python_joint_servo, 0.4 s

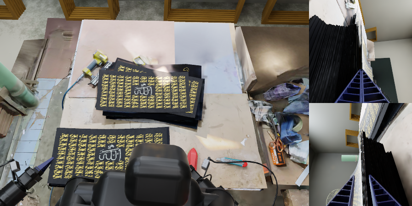R joints 53 -14 0 -139 -107 51 -105, 206 -99 144, 75 64 -15, -4 -18 -98, 30. L joints 40 37 45 -78 143 89 114, 156 459 156, 84 -51 -17, 7 -22 97, 3. Camera 3 -20 1156, 42 3 -90, 7 -100 0
right.servo_j([0.923, -0.241, -0.007, -2.421, -1.872, 0.882, -1.833])
right.gripper.move(0.030)
left.servo_j([0.707, 0.640, 0.787, -1.365, 2.491, 1.555, 1.984])
left.gripper.move(0.003)

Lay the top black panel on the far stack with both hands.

right.servo_j([0.922, -0.301, 0.021, -2.422, -1.907, 0.822, -1.859])
left.servo_j([0.799, 0.560, 0.807, -1.601, 2.496, 1.461, 1.916])
left.gripper.move(0.000)
